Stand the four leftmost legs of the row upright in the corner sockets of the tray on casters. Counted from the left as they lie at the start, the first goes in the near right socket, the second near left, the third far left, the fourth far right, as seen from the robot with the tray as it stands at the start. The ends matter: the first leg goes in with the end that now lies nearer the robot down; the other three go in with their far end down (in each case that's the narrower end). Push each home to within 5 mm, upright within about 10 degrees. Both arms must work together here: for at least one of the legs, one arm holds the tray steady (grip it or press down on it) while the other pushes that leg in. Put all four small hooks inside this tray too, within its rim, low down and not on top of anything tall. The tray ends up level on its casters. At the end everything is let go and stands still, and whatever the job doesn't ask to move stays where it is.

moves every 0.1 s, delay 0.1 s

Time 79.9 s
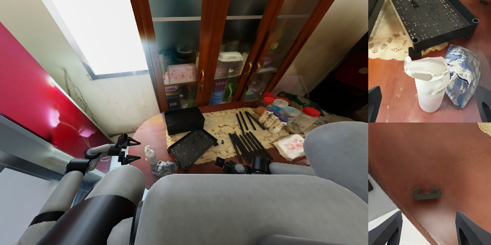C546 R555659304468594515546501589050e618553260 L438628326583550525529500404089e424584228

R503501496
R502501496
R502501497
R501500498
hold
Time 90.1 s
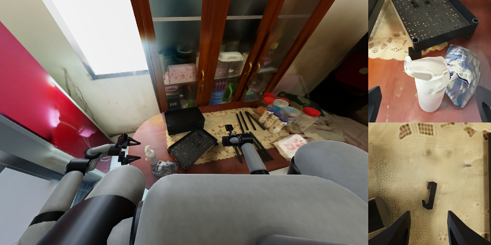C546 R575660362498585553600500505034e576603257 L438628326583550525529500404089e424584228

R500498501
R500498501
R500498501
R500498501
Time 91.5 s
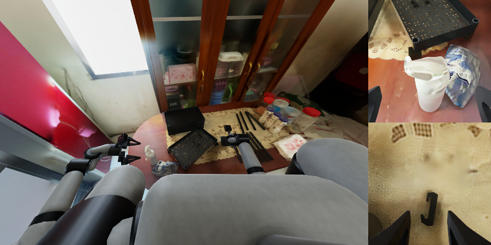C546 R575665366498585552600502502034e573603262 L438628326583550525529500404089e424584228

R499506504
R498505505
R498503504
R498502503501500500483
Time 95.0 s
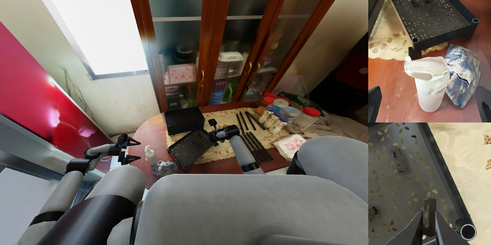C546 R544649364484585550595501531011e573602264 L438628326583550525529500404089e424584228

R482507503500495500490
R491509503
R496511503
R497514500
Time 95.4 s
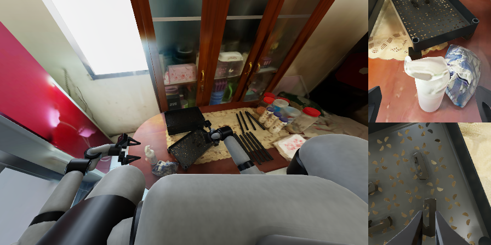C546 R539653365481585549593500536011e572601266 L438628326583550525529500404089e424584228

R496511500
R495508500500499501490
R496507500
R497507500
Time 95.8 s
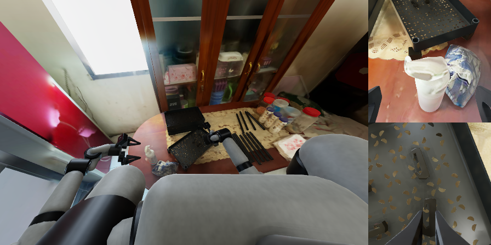C546 R538657365481585549593500536011e572601266 L438628326583550525529500404089e424584228

R497508499
R497507499
R497504500500499501517
R497502500500499501517
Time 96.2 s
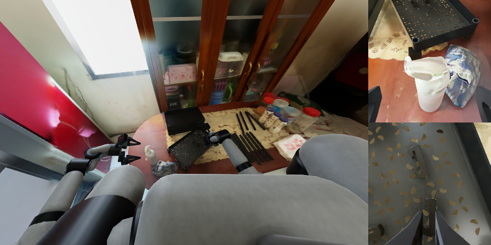C546 R538659365481585549593500536012e572602266 L438628326583550525529500404089e424584228

R498501500500499501515
R498501499
R498501499
R498501499
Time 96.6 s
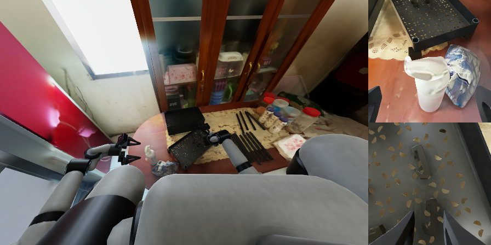C546 R538660365480585549593501537027e572602266 L438628326583550525529500404089e424584228

hold
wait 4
R501490500
R501480500
R508466502502501500487
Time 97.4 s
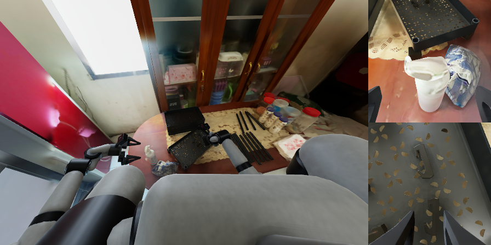C546 R537658365479585548593502537027e572601266 L438628326583550525529500404089e424584228

R516460503503502500487
R531472504504504500493
R537487503504504500500
R540497501503504501500
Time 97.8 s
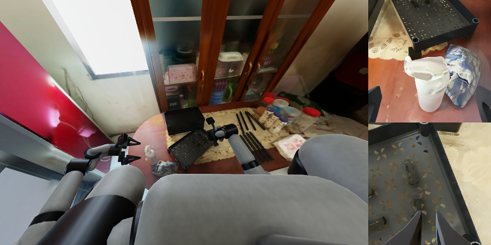C546 R544646367480583553594500535013e576601265 L438628326583550525529500404089e424584228

R538499500503503501500
R537496503504503501500
R537498503504504501500
R524499501502503501500
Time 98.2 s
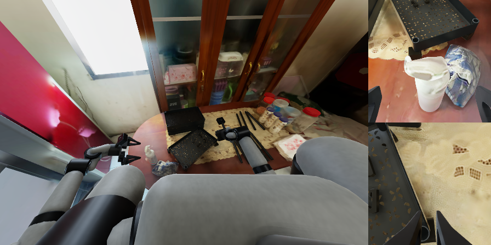C546 R560646368482580558595500530013e582600260 L438628326583550525529500404089e424584228

R523499500502502501500
R529498502503502502500
R542499503504504500500
R526500501502503500500
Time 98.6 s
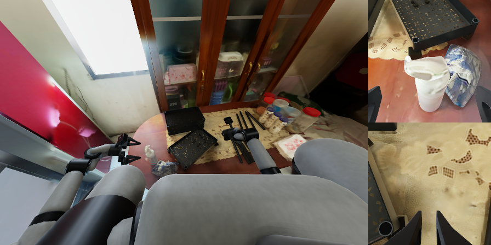C546 R571645369483577562597500526013e585599257 L438628326583550525529500404089e424584228

R523503499502503501500
R529501501503503502500
R542502501503504501500
R526501500502502501500
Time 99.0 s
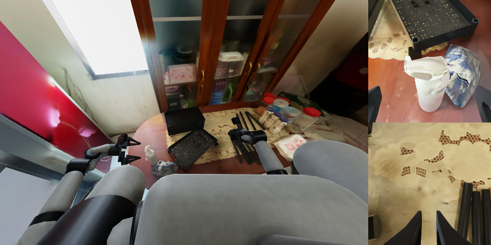C546 R583645370485574566598500522013e587599255 L438628326583550525529500404089e424584228

R523506501502502501500
R527510502502502501500
R534512501501504500500
R527515502
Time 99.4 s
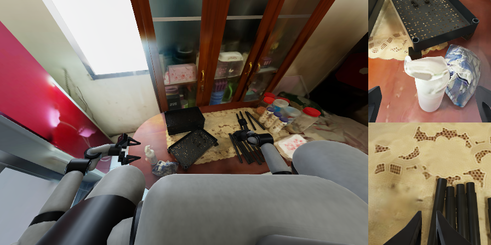C546 R594649370486572568598501519013e589598255 L438628326583550525529500404089e424584228

R519518502
R516517502
R511509503
R508507503
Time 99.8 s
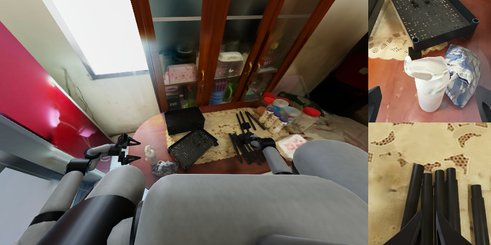C546 R601657370487572569598501517013e590597256 L438628326583550525529500404089e424584228

R506506503
R505507502
R503505503
R503504503
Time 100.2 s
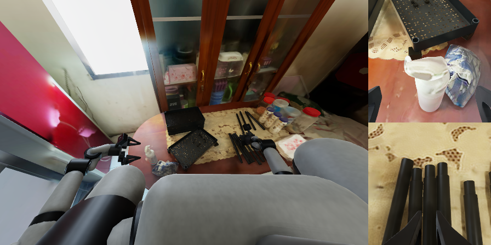C546 R604660370488572569598500517013e590597257 L438628326583550525529500404089e424584228

R502502502
R502502502
R502503502
R502503502
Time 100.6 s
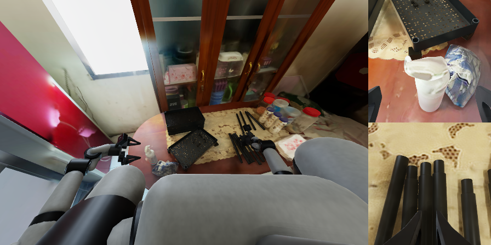C546 R606662371487572569598500517013e590596258 L438628326583550525529500404089e424584228

hold
R499497503
R499497502
R499497502
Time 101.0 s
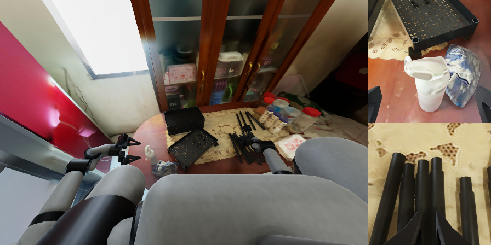C546 R606663371487572569598501517013e590596259 L438628326583550525529500404089e424584228

R499497502
R499498501
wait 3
R497504501501500500500
R494509502
R495511500
R499509499
R501506499
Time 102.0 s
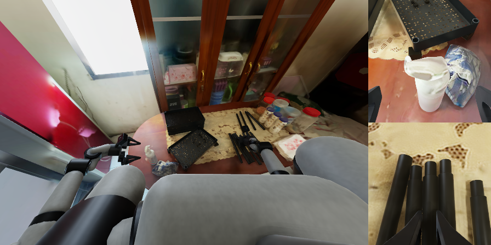C546 R604665372486570570598501518013e588597260 L438628326583550525529500404089e424584228

R499506498
R497506497
R496506497
R494504497
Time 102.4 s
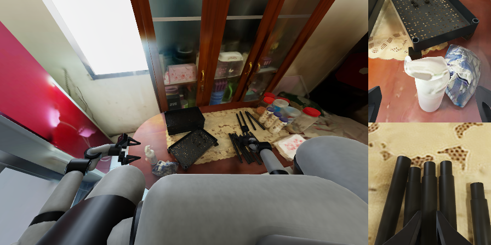C546 R603665373487570570598501518014e588597261 L438628326583550525529500404089e424584228

R492504496
R494505495499499500508
R497506496499500500508
R500507496499500500505
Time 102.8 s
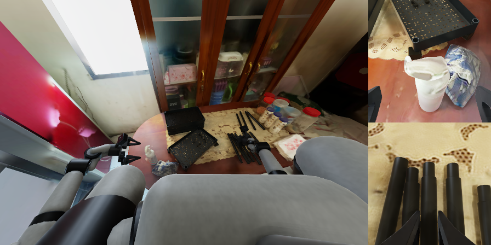C546 R602665373487569571598500518018e587597260 L438628326583550525529500404089e424584228

R500510496
R500510495
R499506497
R499501500500500500491
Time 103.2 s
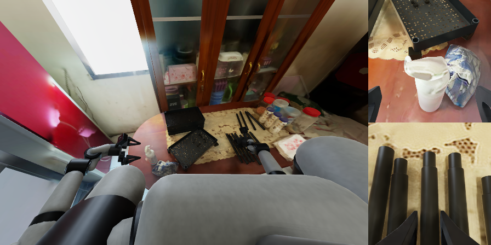C546 R602668372487570570598501518021e587598260 L438628326583550525529500404089e424584228

R500501499499500500491
R500501498499500500495
hold
hold
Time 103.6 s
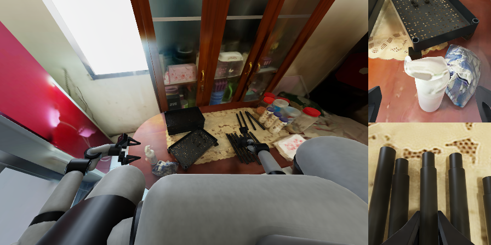C546 R602668372487570570598501518016e587598261 L438628326583550525529500404089e424584228

hold
R500500500500500500485
hold
hold
hold
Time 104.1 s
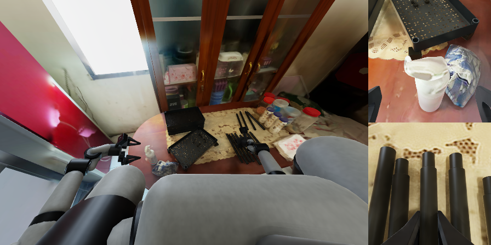C546 R601668372486570570598501518015e587598260 L438628326583550525529500404089e424584228

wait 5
R500494499
R500489499
R499474500500499499490
R499462501501498497490
R496454500503493492490
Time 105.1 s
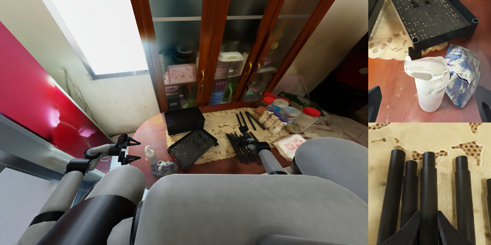C546 R600664371485572568598501520015e589597258 L438628326583550525529500404089e424584228

R491454497504489488490
R488461493503487486490
R486468491503487486490
R482472492503486486490
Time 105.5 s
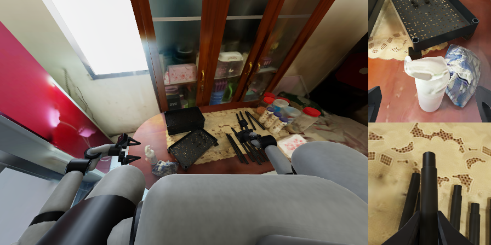C546 R595647370485570569593485534015e596594252 L438628326583550525529500404089e424584228

R479473492503486486490
R478474492503486486490
R477476492503485486490
R475479491503485486490
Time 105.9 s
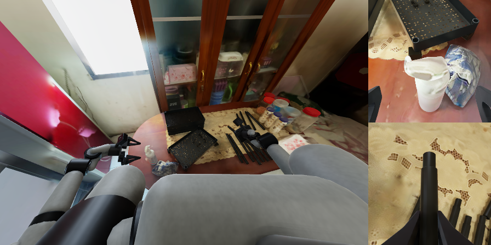C546 R587637367485571569580467551015e603588249 L438628326583550525529500404089e424584228

R474480491504486486490
R471481491504486486490
R472482491504486486490
R471483492504486486490
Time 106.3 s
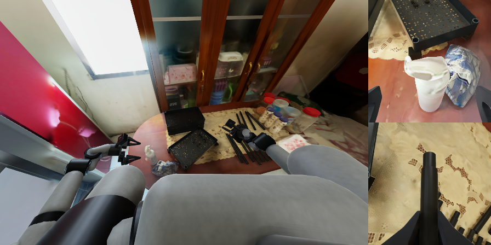C546 R576632362484572568560453564015e608582249 L438628326583550525529500404089e424584228

R471480496505486486490
R469482495505486486490e511476518
R469483495506486486490e509477519
R469483497507486486490
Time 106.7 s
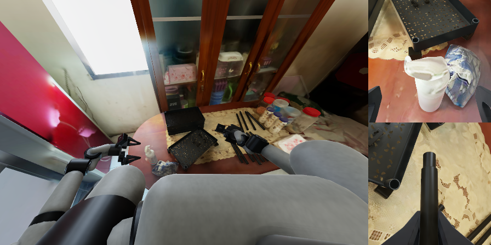C546 R563630358484573566536442573015e612575253 L438628326583550525529500404089e424584228

R468483498506486487490
R466486496505485488490
R464486497506485488490
R464489497505486488490e493490523
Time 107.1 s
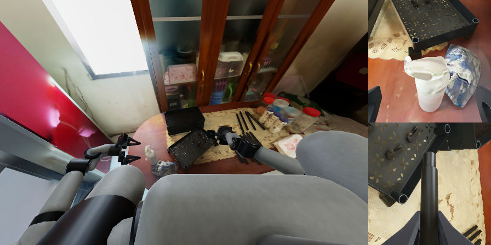C546 R550627354484572567507433574015e612570260 L438628326583550525529500404089e424584228

R465492497505487488490e491490526
R467490500506487487490
R466488500506486487490
R463491497505486488490
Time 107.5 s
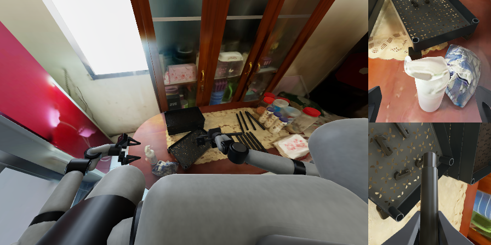C546 R536627350484572567480431569015e609568268 L438628326583550525529500404089e424584228

R464492498505486488490
R463492498505486488490
R464492498505486488490
R463492497505486488490
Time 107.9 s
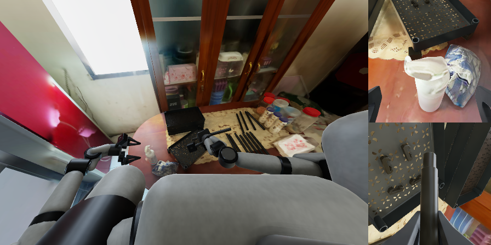C546 R523627348485572568454434560015e603568276 L438628326583550525529500404089e424584228

R463493497504485488490e481493526
R463493497504485489490e481492525
R465492498505485488490
R466493497505485488490
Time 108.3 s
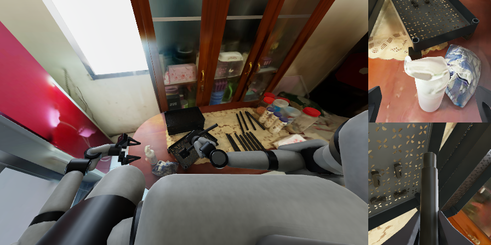C546 R510627345484572567432443545015e596566285 L438628326583550525529500404089e424584228

R466495496505485488490
R467495497505486488490
R467496496504486488490
R469495497504485488490
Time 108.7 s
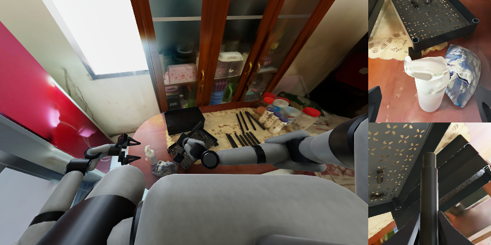C546 R498627343484572568415455527015e589564292 L438628326583550525529500404089e424584228

R471496497504485488490
R473497497505485488490
R473497497504485488490
R475497498504485488490
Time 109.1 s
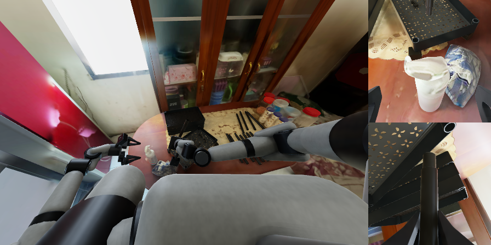C546 R488628341483572568404471506015e581562298 L438628326583550525529500404089e424584228

R477497499504486488490
R480501498504486488490
R483501498503488490490
R487499499502491493490
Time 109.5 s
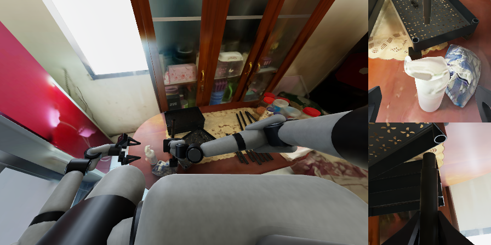C546 R481629341482571568402489486015e574558302 L438628326583550525529500404089e424584228

R489500500501493496490
R491502501501495497490
R492504500501495497490
R490502499500495497490
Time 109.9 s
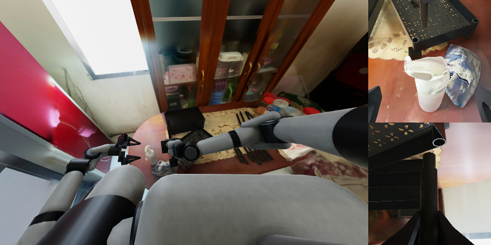C546 R479631342483571569402497479015e571557304 L438628326583550525529500404089e424584228

R491502500500496499490
R492501501500497500490
R494500501
R494498499
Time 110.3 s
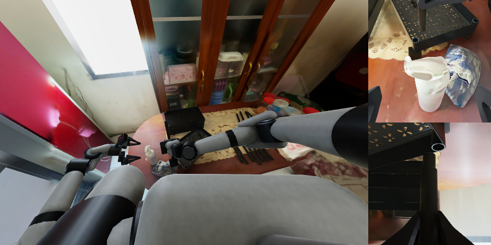C546 R478632342483571568403501475015e568557305 L438628326583550525529500404089e424584228

R494497498
R495497498
R495497498
R497498498
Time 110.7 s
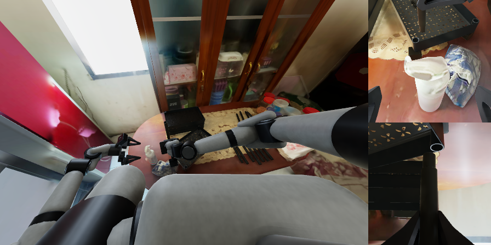C546 R477632342483571568403501474015e568557305 L438628326583550525529500404089e424584228

R497498498
R498498499
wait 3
R498501502
R497503503
